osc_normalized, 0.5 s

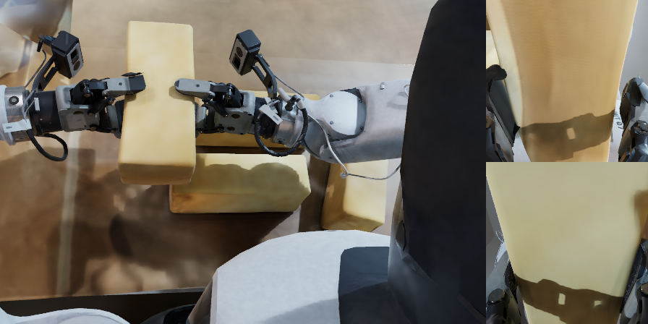R 376 145 224, 18 98 0, 0 0 -100, 85. L 375 196 224, 17 -99 0, 0 0 100, 88. Camera 11 200 847, 39 -21 -90, -8 -98 20

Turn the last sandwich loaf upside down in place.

[0.000, 0.000, -0.010, -0.007, 0.003, -0.001, 0.26, 0.004, -0.005, 0.012, -0.003, -0.005, 0.001, -0.80]
